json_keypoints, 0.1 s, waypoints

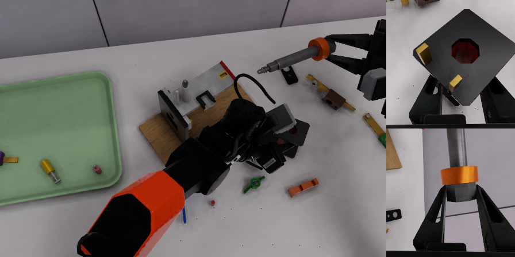R 452 -248 226, 48 86 -18, 50 -10 86, 31. L 358 -184 39, 22 -84 -49, -97 -25 1, 32. Camera 71 47 912, 36 -5 -93, -14 -99 0
{"right": {"points": [394.1, -350.4, 247.1, 439.7, -244.9, 204.1, 464.8, -250.2, 247.7]}, "left": {"points": [331.4, -82.9, 97.9, 332.6, -190.8, 39.3, 382.6, -177.6, 39.0]}}

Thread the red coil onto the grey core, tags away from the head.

{"right": {"points": [394.2, -350.4, 246.8, 447.1, -246.5, 216.9, 457.1, -248.5, 234.1]}, "left": {"points": [330.2, -80.0, 128.2, 346.4, -183.8, 69.3, 365.8, -178.7, 69.0]}}
